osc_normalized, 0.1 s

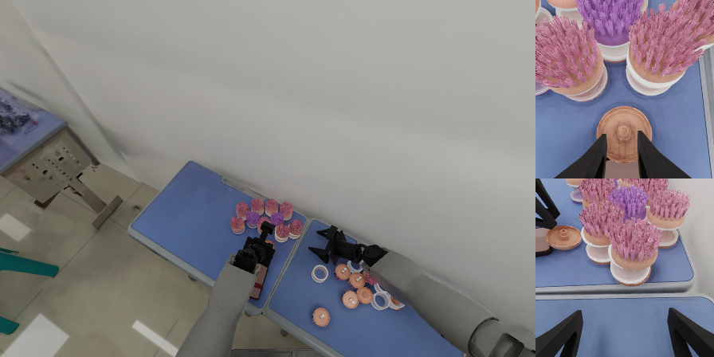R 504 -118 53, 46 76 -46, 85 -52 0, 66. L 492 62 45, 54 -29 -79, -47 -88 1, 24. Base. Camera 161 61 972, 56 -1 -83, -1 -100 0

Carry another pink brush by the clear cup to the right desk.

[0.000, 0.000, 0.000, 0.000, 0.000, 0.000, -0.48, 0.009, -0.008, -0.012, 0.005, 0.008, -0.001, 0.44, 0.000, 0.000, 0.000]
